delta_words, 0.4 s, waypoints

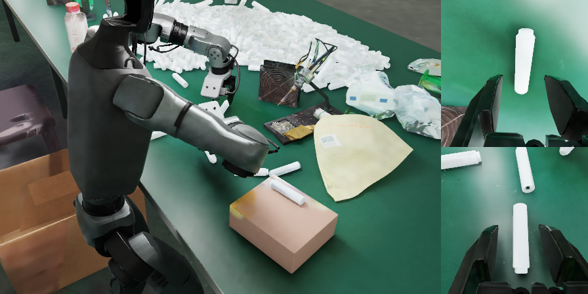R -31 654 856, -26 66 71, 94 1 33, 40. L 5 650 1055, 5 99 14, -94 0 35, 40. Camera 693, 0 61 79, 100 0 0

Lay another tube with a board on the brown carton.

R right 1 down 5 away 2 tipaway 0 open 1 L right 2 cw 1 open 1
